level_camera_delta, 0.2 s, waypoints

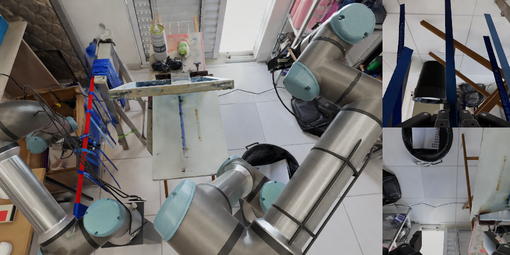R 294 557 531, -4 88 47, -100 0 -8, 88. L -548 1125 522, 85 53 7, -8 0 100, 12. Camera 989, -2 87 49, 100 3 0

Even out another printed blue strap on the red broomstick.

L495456500500500500488
